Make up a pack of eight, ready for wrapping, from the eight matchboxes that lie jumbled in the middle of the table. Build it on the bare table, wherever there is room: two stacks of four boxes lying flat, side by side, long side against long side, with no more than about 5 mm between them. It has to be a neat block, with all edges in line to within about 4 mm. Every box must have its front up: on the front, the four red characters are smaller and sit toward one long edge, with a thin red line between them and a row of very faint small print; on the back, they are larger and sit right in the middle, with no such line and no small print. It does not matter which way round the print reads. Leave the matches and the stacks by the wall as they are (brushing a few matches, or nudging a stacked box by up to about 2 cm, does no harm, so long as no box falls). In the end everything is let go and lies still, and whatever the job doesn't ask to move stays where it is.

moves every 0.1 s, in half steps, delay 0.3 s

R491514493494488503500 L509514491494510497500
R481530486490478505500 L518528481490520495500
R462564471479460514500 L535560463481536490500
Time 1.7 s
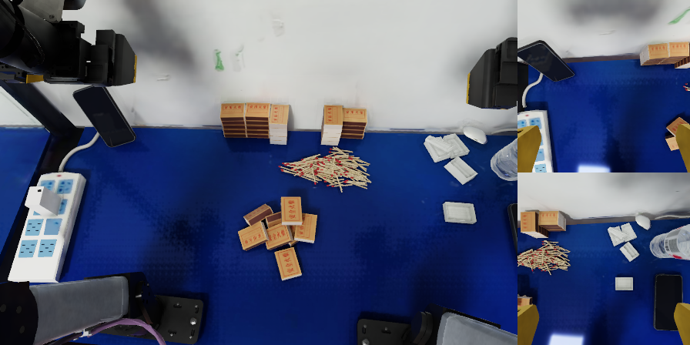C563 R572581315505589545599500490093 L438579332507589545599497489093

R447590457472446522500 L551580448473548484500
R436608446469436533482 L562598431470558475482
R431616438470432542482 L571602420472564470482
R427616434476436548490 L573604416475562462491
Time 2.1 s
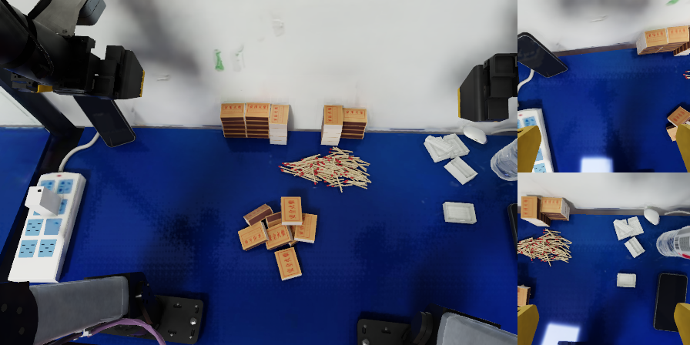C563 R570588313499592539600501500093 L440587329512592537598495480093

R425614435481440553500 L573598420479558458500
R434594448488452549500 L564582433485548459500
R445574459494464546500 L557568445489540461500
R462540477499476532500 L541538463497526470500
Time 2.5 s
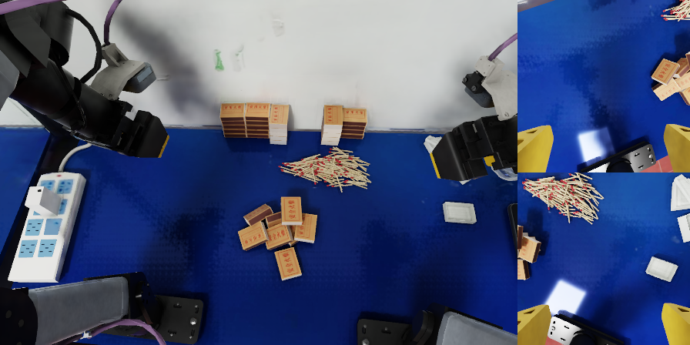C563 R564605305478595520596518523076 L448605319528595513589479460076

R471516485502486524500 L530518478498516476500
R478498494503492516500 L521500490502510482500
R481496492499496514500 L517496491499506486500
R481496488497498514500 L515496489497502488500
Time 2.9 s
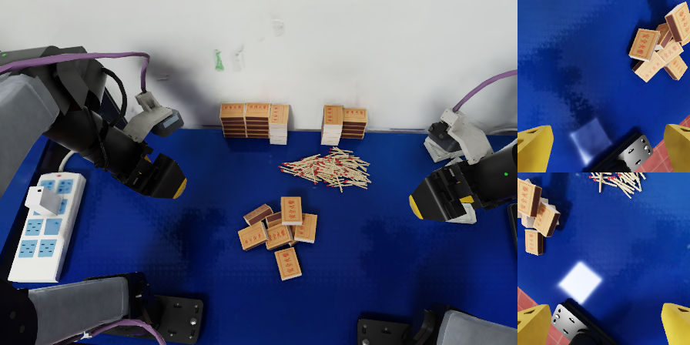C563 R557621297457590506584538538075 L455620309543590495575461446076

R481496488495500514500 L513496489495500490500
R481496486495500514500 L513494489495500490500
R481496486495500514500 L513494489495500490500
R483496487495500512500 L511496487495500492500
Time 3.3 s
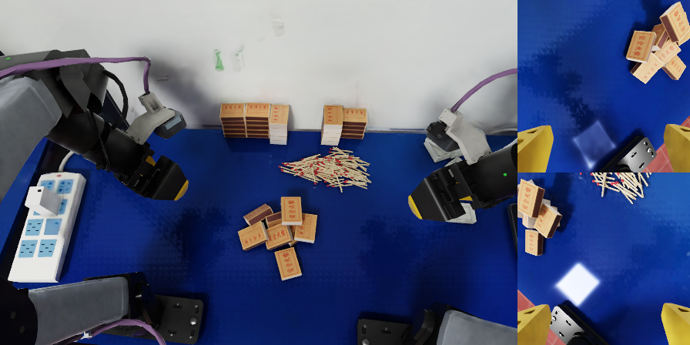C563 R557621298456590507583538541075 L456621309545589496572461443076

R487496487493500509500 L507496487495500494500
R491496487493500507500 L505498488494500496500
R495498490494500503500 L503498490
R497498494 L501498490
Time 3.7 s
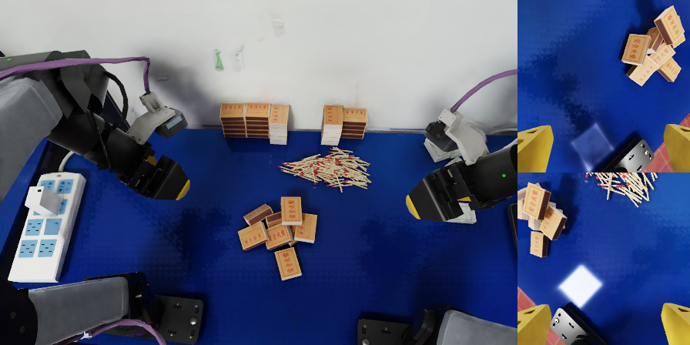C563 R555621298453588507582540542075 L457620309548588496571459443076

R498498496 L499500492
L498500496
hold
hold
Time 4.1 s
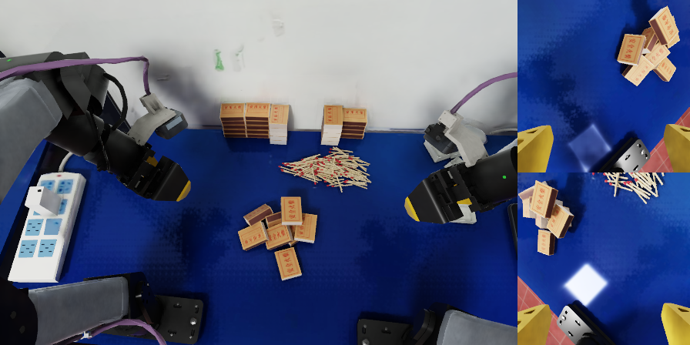C563 R554621297451587505580543541075 L458620308550587494570456443076

hold
hold
R496504502497504492486
R490506503489506483486
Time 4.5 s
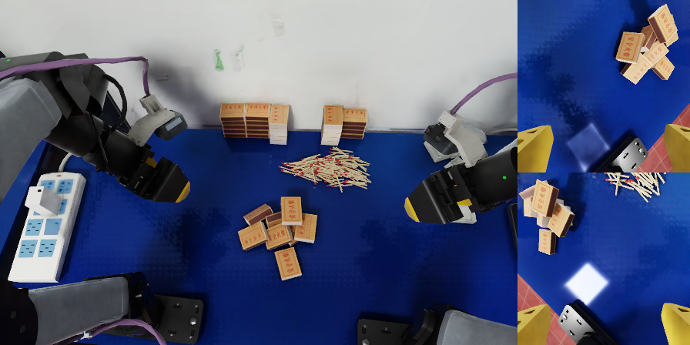C563 R554620296450587504580544540075 L458620308550586494570456444076

R465512507487506469493
R451514512488508455500
R432514522503516444500
R423516532515528441500
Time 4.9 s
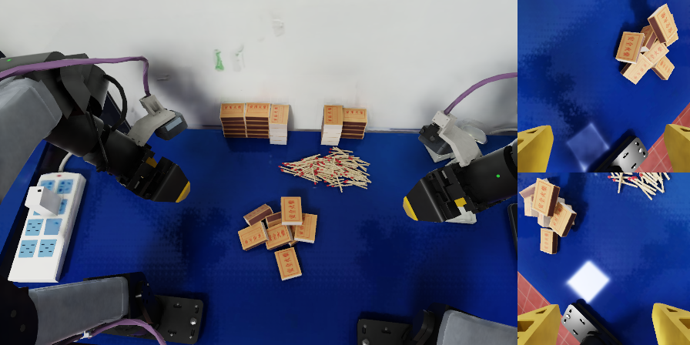C563 R552621296452588500581544539062 L458620308550586493570455444076

R410516539532544449500
R401514550548556460500
R397510553560570479500
R392504561568578498500
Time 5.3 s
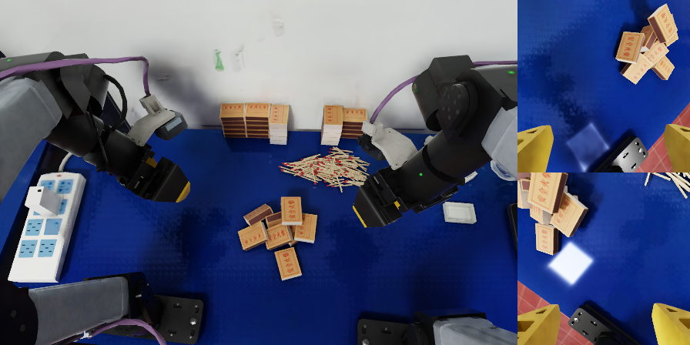C563 R536623294474596494587526542062 L458620308550586493570455444076

R400504564567580516500
R402502568564576528500
R424506566552564527500
R437510561540548521500
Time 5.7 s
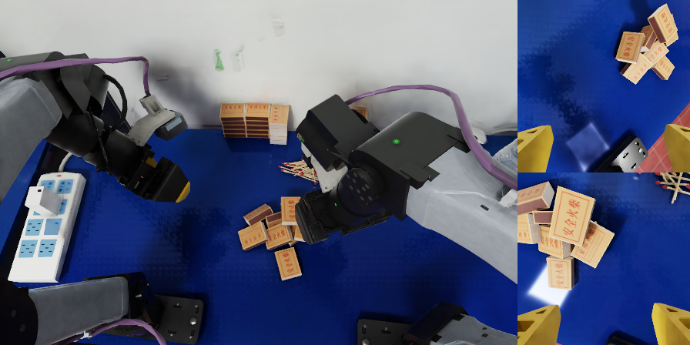C563 R518628292489598513595507530062 L458620308550586493570455444076

R461512559529536515500
R475512552523524508500
R482500545522516506500
R485492539520512506500
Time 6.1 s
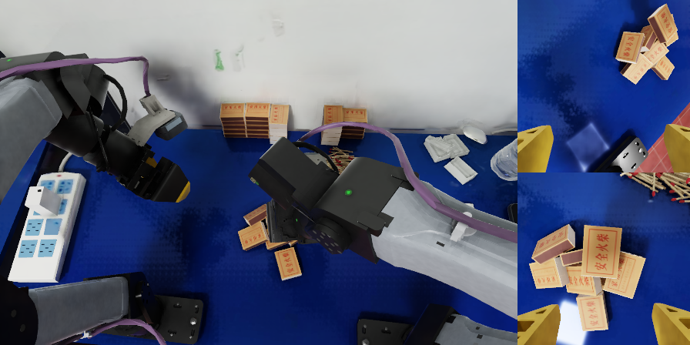C563 R508633295488594531599509509062 L458620308550586493570455444076

R487488535520510506500
R487486533520508506500
R489486533520508506500
R489486533520508506500
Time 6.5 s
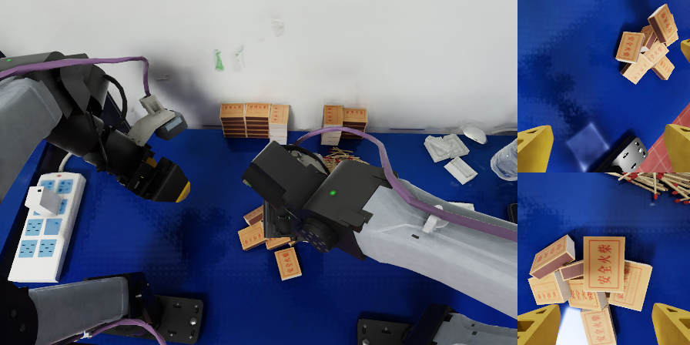C563 R507635297490594532599510504062 L458620308550586493570455444076

R489488529516506503500
R492492521512504503500
R493496511508502503500
R496498506
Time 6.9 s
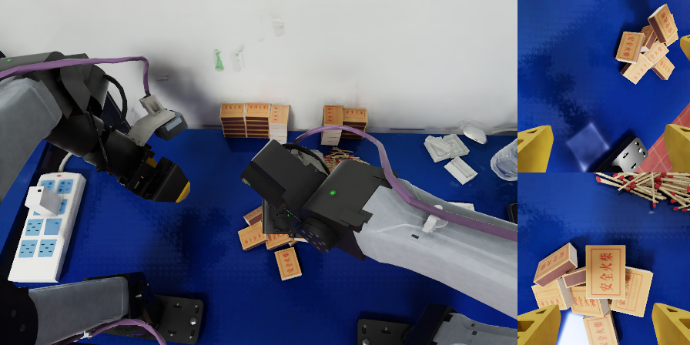C563 R506635299490593536599510502062 L458620308550586493570455444076

hold
hold
hold
hold
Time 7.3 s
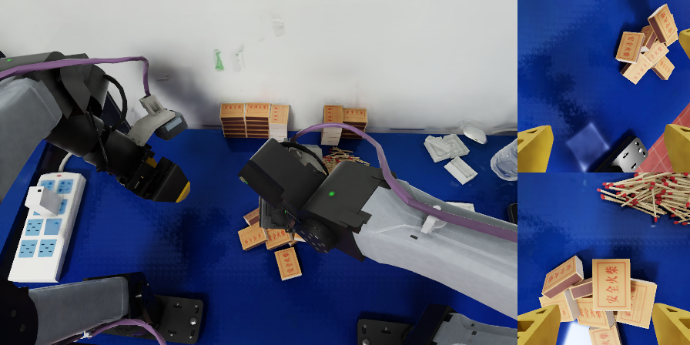C563 R505634302489591541599512501062 L458620308550586493570455444076

R500506500498498498500 L500500500500500500517
R500512502496498496500 L500498500500500500517
R499524506495498494500 L500500500500500500509
R499532508493498491500
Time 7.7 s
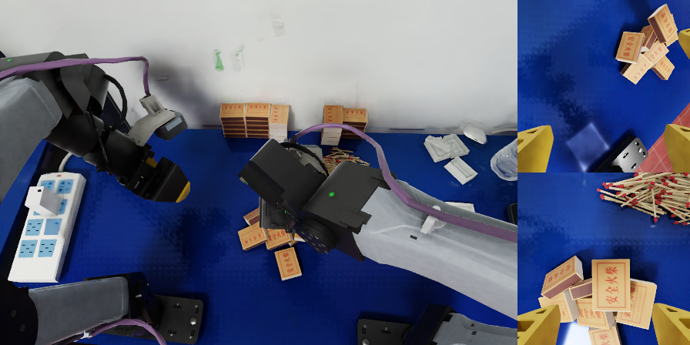C563 R505634301489591541599512501062 L458620308550586493570455444080

R499536512493498491500
R499536512493498491500
R501530514495498494500
R501526516496498496500
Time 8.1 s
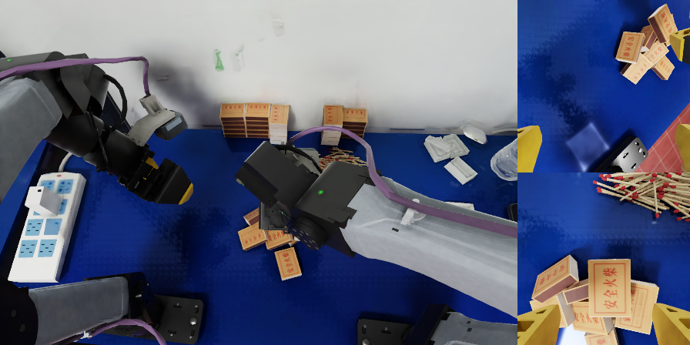C563 R505637302492592539600509500062 L458620308550586493570455444092

R501518514
R501516510496496498500
R503512506
R504508504
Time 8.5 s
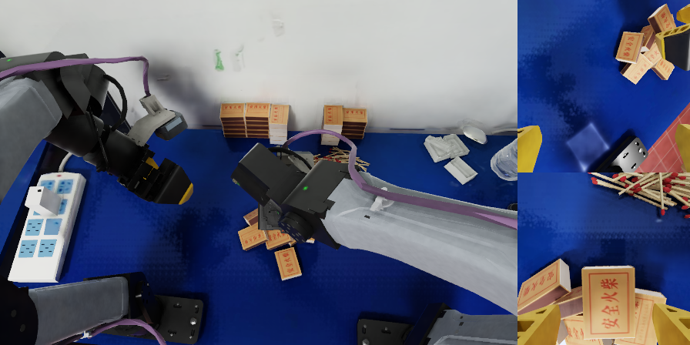C563 R505643303496593536600505500062 L458620308550586493570455444092

R504506502496498498480
R504504502496498498480
R504504502496498498476
R504502502498498500485
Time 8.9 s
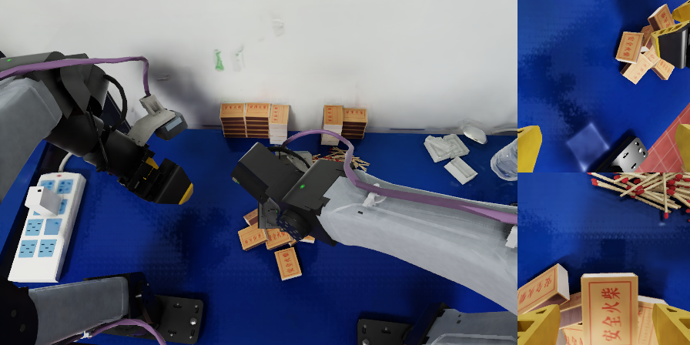C563 R505644304496593536600504500062 L458620308550586493570455444092

R504498498496498498492
R506496497496498498493 L500500502
R507482493494498497493 L506496503502492502500
R507466489492500497490 L512490503504484504500
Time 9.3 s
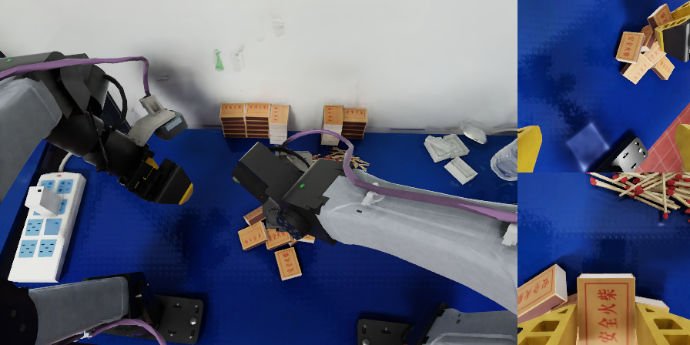C563 R505644304497593536600503501036 L458620308550586493570455444092

R503442484481506506490 L526480504508472505500
R500420482473514516490 L538470505516464503500
R498406482457530532490 L552458504520454496500
R498402476444544543490 L558458505521446490500
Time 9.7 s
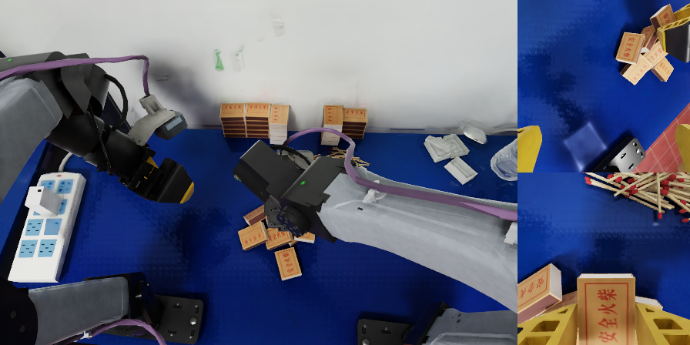C563 R506644304498594534600502501035 L458619308549587494572456447092

R499398470427560558490 L568454506520440476500
R495394463414568569490 L571448510521436464500
R493390461405576580490 L575442514516436449500
R487386461398580590490 L577434521515438437500
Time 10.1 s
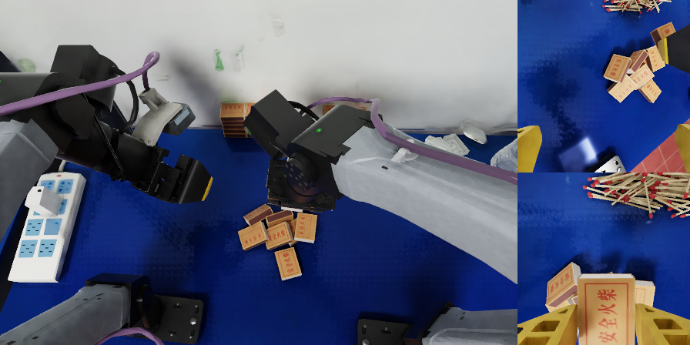C563 R506631307488597519597515484035 L466612306550586511580460455092

R483384462395578597490 L580428525508444424500
R481374468399574604490 L582420525505448414500
R478370476407566604490 L582412523500458406500
R479368482415560605490 L581404519497466399500
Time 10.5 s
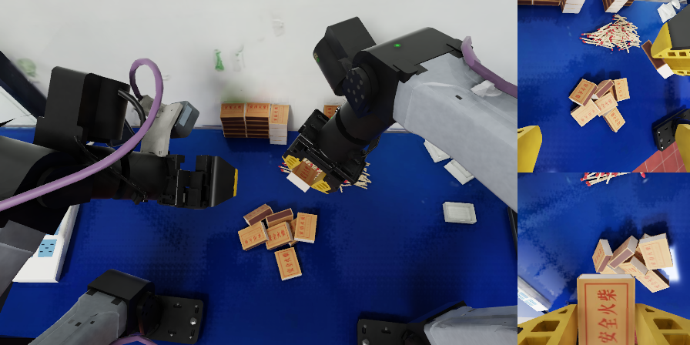C563 R509617309455589496571534438035 L477605302561573530579446471092

R481382482426546596490 L577402521494474401500
R488398479434536587490 L573402518494482405500
R488418477448524566490 L566412522495486419500
R492432479462516551490 L560420521498490430500
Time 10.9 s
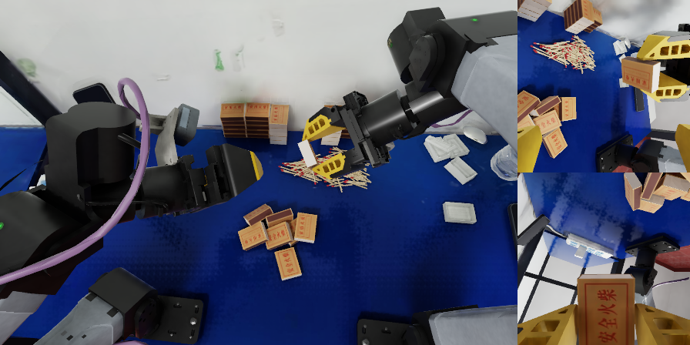C563 R511603310418557492528528408035 L489600301578549539557419488092

R492444481473510536490 L548434522502492448500
R492454481480506526490 L538450521505494464500
R492462479482504521490 L525456518508494475500
R494464479485502517490 L515460513512494479500
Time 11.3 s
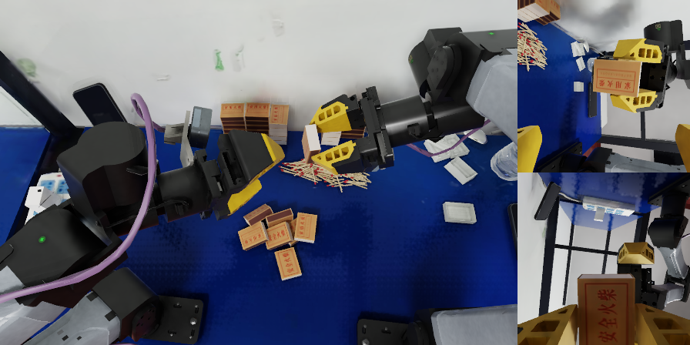C563 R510596310406533495510515402035 L499595301588527539530405498092

R494466481487502517490 L507462511514494481500
R494466481489502515490 L505466508513496483500
R495470484491502513490 L503470506511496485500
R497476486493502509490 L503472506511496485500
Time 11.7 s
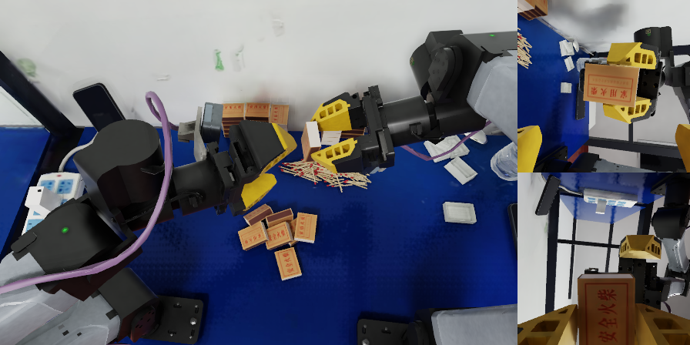C563 R510594310404529495508511401035 L502593303589523539525403501092

R497488492493500507490 L504472504511498487500
R498496496 L504472504511498489500
L504474504509500491500
R500504502 L502480502507500493500
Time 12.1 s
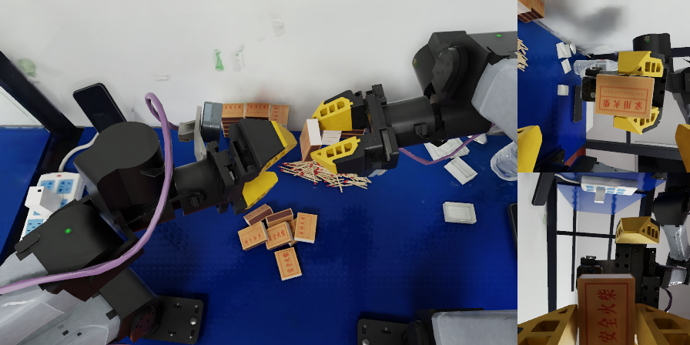C563 R510590308403524495507509401035 L503593304589521540523403500092

R500506504 L502488500
R500506504 L500496500
R500506504
R500506504
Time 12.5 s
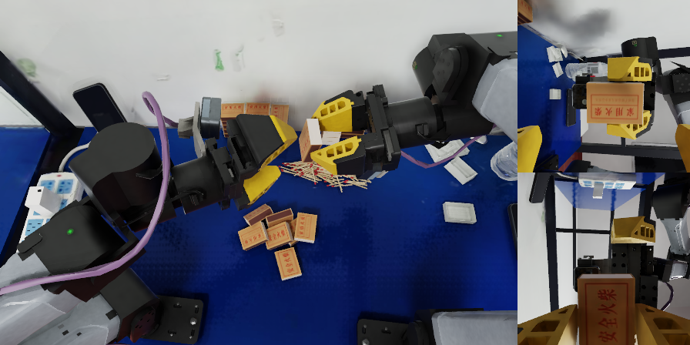C563 R509590307403522495507506400035 L503590304590516542519402497092

R500506504
R500506504
R500504502
hold
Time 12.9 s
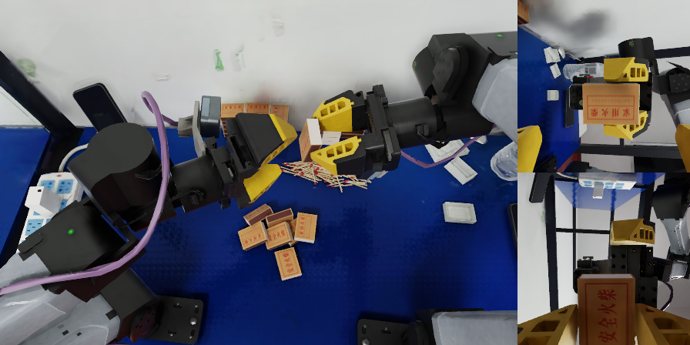C563 R509590307403522495507507400035 L503590304590515542518402496092

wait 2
L504498504500498500500
L509496509502498498500
L519496516504496496500
L529492518507496493500
L534496523504494494500
L534496525505494492500
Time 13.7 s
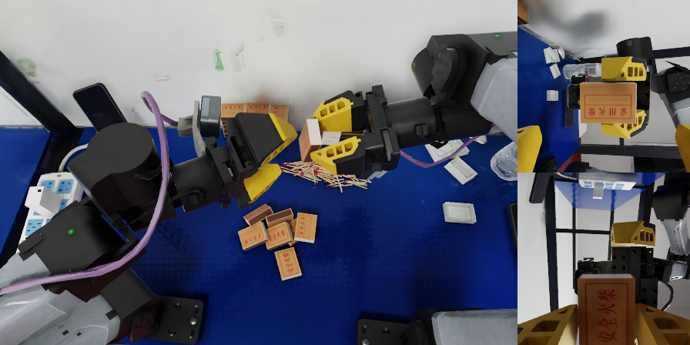C563 R509590308403522495507506400035 L504589305590514542517402496092

L528492520505494492500
L521490516504494494500
L513484511506496495500
L507486509506496495500
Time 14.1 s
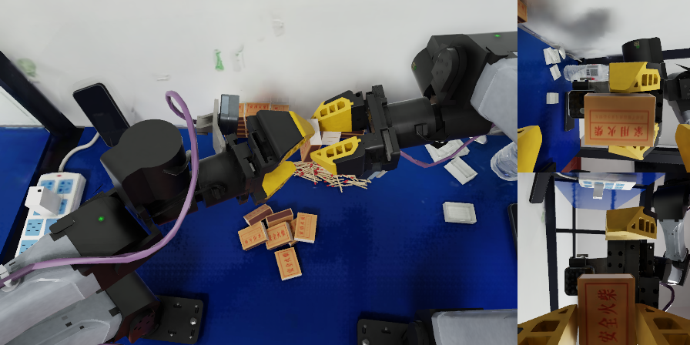C563 R509590308403522495507506400035 L509593307590515542518402497092

L503486506504496496500
L502488504504496496500
L502492504502498498477
L504492504502498498477
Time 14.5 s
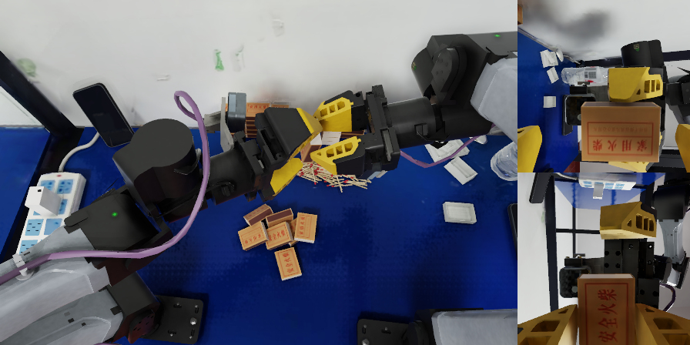C563 R509590308403522495507506400035 L511592308589513543517401496092

L502492504502498498474
L502494502502498498486
L502494502502500498478
L502496500500500498485
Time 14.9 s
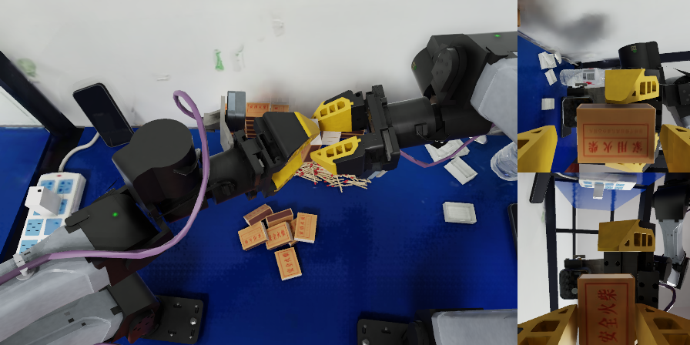C563 R509590308403522495507507400035 L511592309589513544516401495067

L500500500500500500492
L500500500500500500494
L500500500500500500494
L500500500500500500494
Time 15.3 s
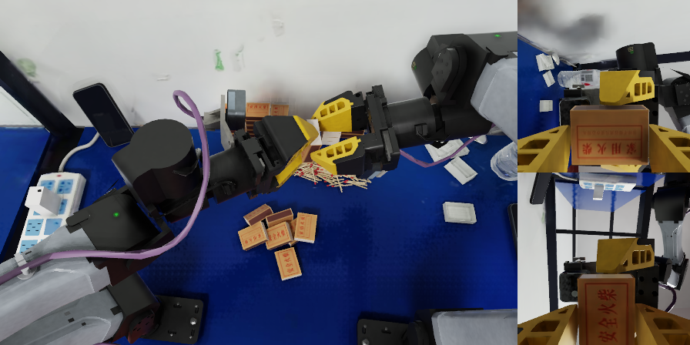C563 R510590308403522495507507400035 L511591309589511544515401494049

R500500500500500500530 L500500500500500500504
R500500500500500500530
R500500500500500500519 L498500500
L498502498498500502500
L489504493
L479508488497502506500
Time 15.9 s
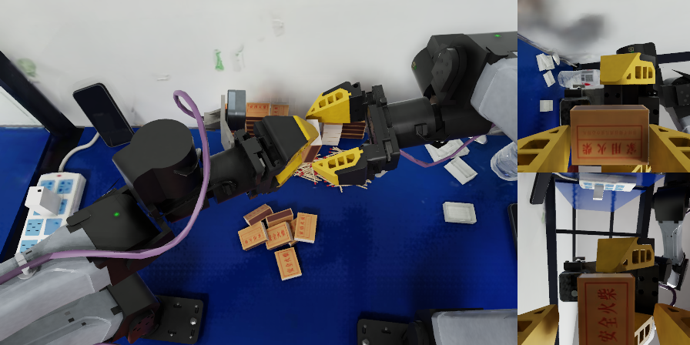C563 R510590308403522495507507400064 L511591309589511544515401495049

R500504500502500496500 L453530488502496520500
R500510498503498492500 L431556488503492536500
R501528488512492475500 L402592498509484565500
R504544478520488460500 L385626504511482587500
R501562464533474441500 L367652511511482611500
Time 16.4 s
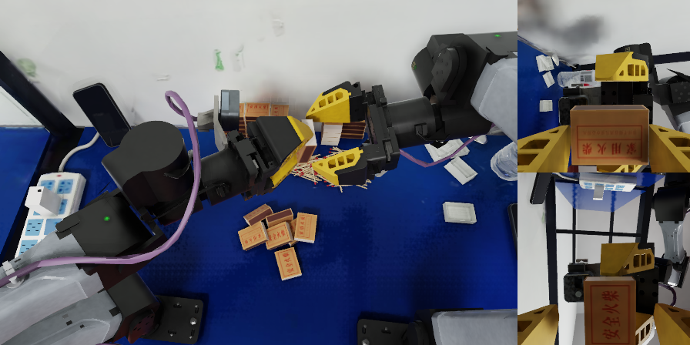C563 R510590308403523495507507401064 L508590308588511546516402493049

R500572454544464426500 L352660514509484627490
R502582448562450413500 L340656514501494635504
R508588451574440406500 L334644514494502636500
R510592457588430407500 L338634516481512627500
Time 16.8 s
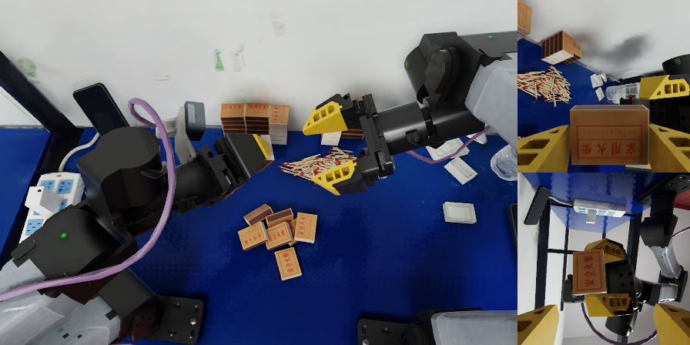C563 R509598305409541489517512402064 L492604311573537558550414491049

R513596465596424408500 L349634511468520620500
R513598469605422417500 L364622513461526599500
R510590481613420425500 L380608516463528579500
R505578490617422442500 L411586512471524554490
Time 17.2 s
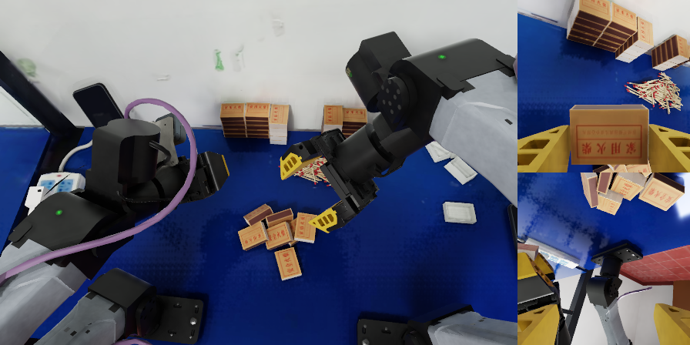C563 R505610293440578482558527423064 L468625317535573559591459497049

R496564500618424458500 L439564515481518533490
R489556511609434473500 L465536511492514517504
R483550517600442484500 L478526502495508510500
R482542529577458491500 L486514495496506506500
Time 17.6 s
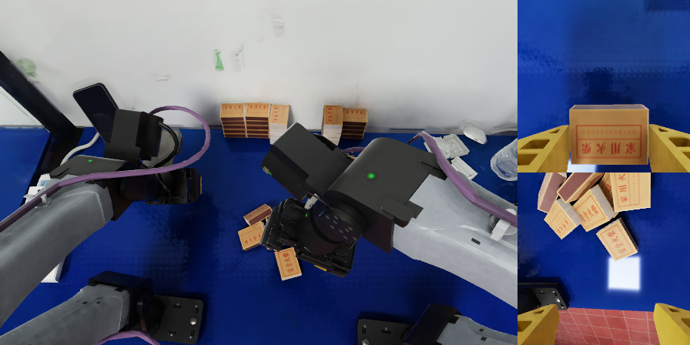C563 R505628278476597502594524476064 L450645319507592538600494496049

R481536531559470493500 L489514487494504505500
R479516540542486498500 L488516481492502503500
R483510539530494497500 L488516479490502503500
R485498535522498500500 L490516477490502503500
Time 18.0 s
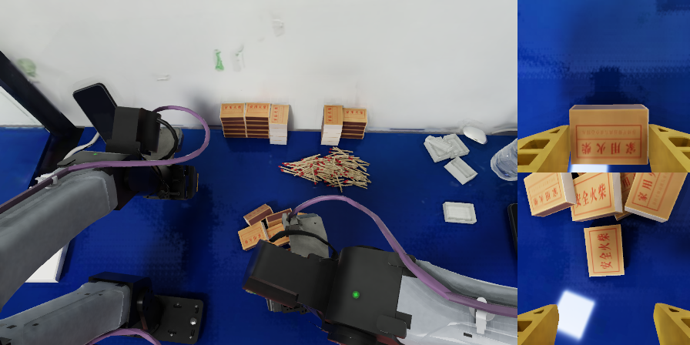C563 R507640273483595527598513517064 L448647322505592539600498492049

R490492527518500502500 L492516477490502503500
R492490523516502503500 L494516477490502503500
R494492522516502503500 L494512481490500501500
R496492522514502503500 L495508484492500501500
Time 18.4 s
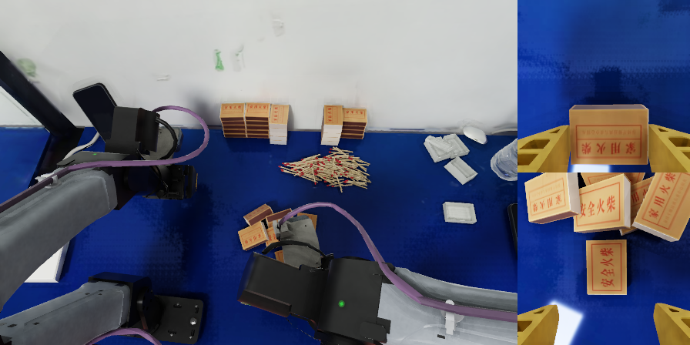C563 R505644275483592536597508525064 L448647323504592539600499491049

R496492522514502501500 L497506486494500501500
R498492518512502501500 L501504490
R499494512510502501500 L501502492
R499496508
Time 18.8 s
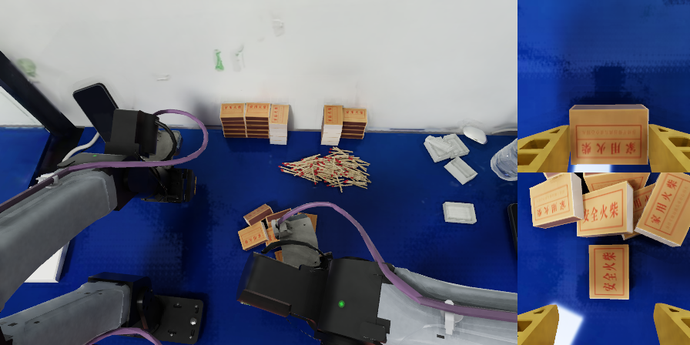C563 R505644276483591538596508525064 L447648321503593537600500491049

hold
hold
hold
hold
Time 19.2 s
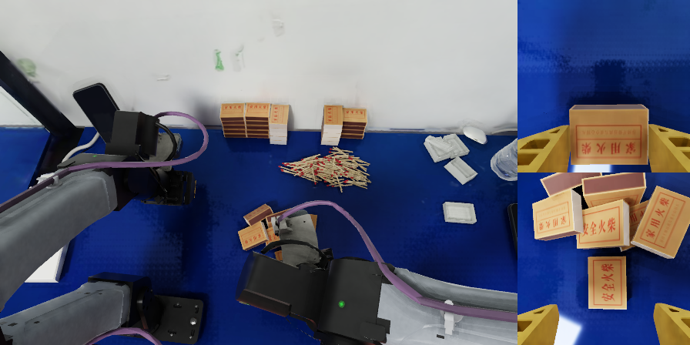C563 R504643278483589543597507524064 L446649320503594535600500491049

hold
L500496502
L500496504
L500496504
L502496502
L501500506
L501502510
L499508512
L499514514
L499518514
L501520514
L501514514
L501508516
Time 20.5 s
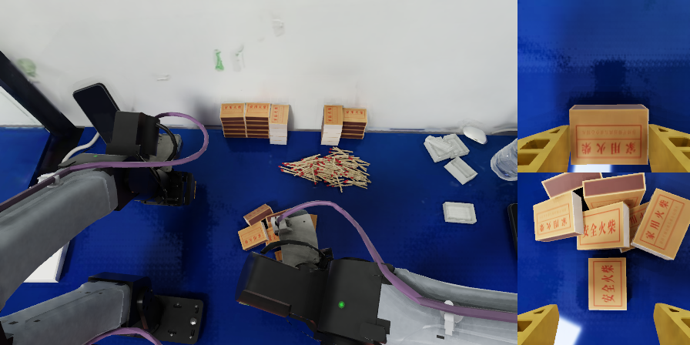C563 R504643279483589543597507525064 L446650320503594534600500491049

L501504516
L501504514
L501506512
L501506512
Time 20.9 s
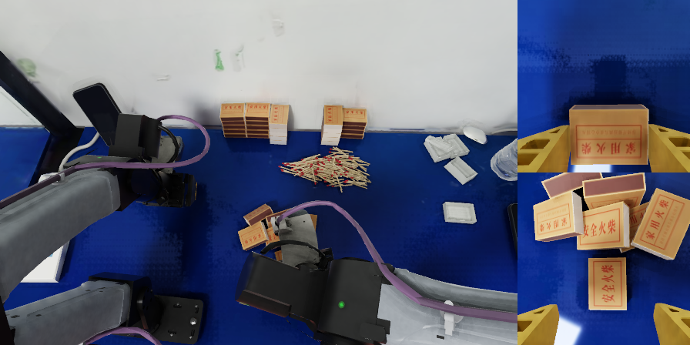C563 R504643279483589543597507525064 L446651320503594534600500491049

L499504510
L499502508
L500500504
hold
